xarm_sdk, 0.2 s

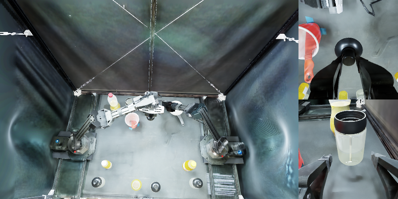R 315 98 52, 4 98 -18, 100 -4 -1, 67. L 171 -10 196, -1 1 -100, -8 -100 -1, 22. Camera -221 8 1250, 44 -1 -90, 3 -100 2
right.set_servo_cartesian([314.7, 98.3, 52.1, -177.1, -79.8, 84.9])
right.set_gripper_position(848)
left.set_servo_cartesian([170.6, -10.4, 196.2, -179.3, 0.7, -4.3])
left.set_gripper_position(275)

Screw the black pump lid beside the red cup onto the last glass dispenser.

right.set_servo_cartesian([318.9, 101.5, 63.9, -179.8, -81.3, 87.8])
right.set_gripper_position(850)
left.set_servo_cartesian([174.5, -8.4, 199.7, -179.1, 0.6, -4.4])
left.set_gripper_position(0)
